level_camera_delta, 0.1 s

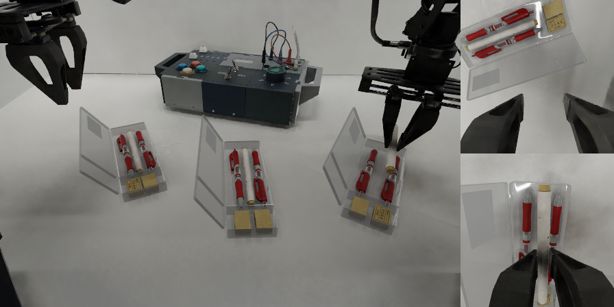R 265 248 369, 0 100 0, 88 0 -47, 11. L -221 139 349, 0 100 1, 4 1 -100, 39. Camera 312, 0 59 81, 100 0 0

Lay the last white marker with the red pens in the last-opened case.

R496515494500502500489 L500500500500500500500
